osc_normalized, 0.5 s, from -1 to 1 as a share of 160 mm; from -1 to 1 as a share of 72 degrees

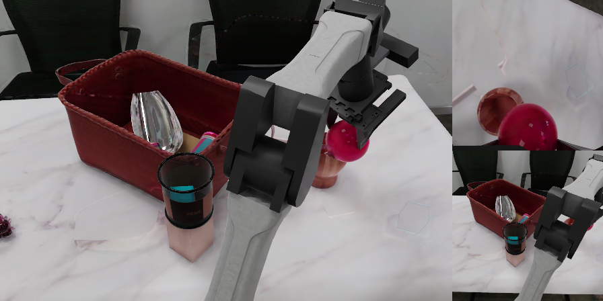R 385 242 175, 43 9 -90, 20 -98 0, 68. Camera -64 -199 675, 31 67 -68, 91 -43 0

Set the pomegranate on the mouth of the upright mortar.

[0.115, 0.194, -0.073, 0.012, -0.008, 0.168, 0.25]
